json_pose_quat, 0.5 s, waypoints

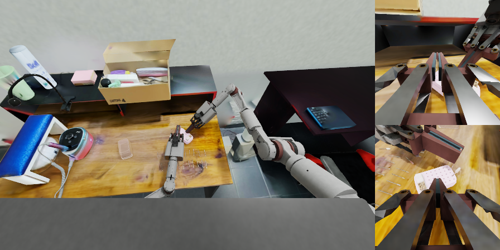R 584 -13 43, -31 63 -71, 90 44 1, 0. L 583 42 71, 99 -7 -13, -7 -100 0, 4. Base. Head 0 55. Camera 114 -3 765, 58 -1 -82, 0 -100 1
{"right": {"position": [0.584, -0.013, 0.043], "rotation": [0.323, -0.487, -0.786, -0.204], "gripper": 0.000}, "left": {"position": [0.583, 0.042, 0.071], "rotation": [0.026, 0.750, -0.027, 0.661], "gripper": 0.004}, "base": [0.000, 0.000, 0.000], "head": [0.000, 0.958]}

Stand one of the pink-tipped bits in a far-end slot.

{"right": {"position": [0.582, -0.014, 0.040], "rotation": [0.321, -0.486, -0.788, -0.201]}, "left": {"position": [0.583, 0.041, 0.065], "gripper": 0.003}, "base": [0.000, 0.000, 0.001], "head": [0.000, 0.956]}
